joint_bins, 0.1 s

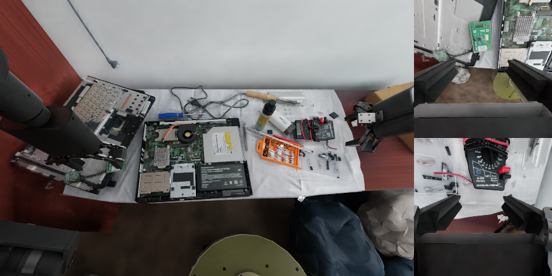R joints -45 73 60 -95 28 113 -48, 503 -292 80, 26 -5 -96, 94 -19 27, 70. L joints -126 -79 112 -112 -34 140 -39, 404 423 131, -1 1 -100, 1 -100 -1, 78. Camera 240 184 555, 48 -5 -88, -6 -100 2

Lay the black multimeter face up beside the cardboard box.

128 128 127 129 128 127 127 255 128 128 128 128 128 128 128 255
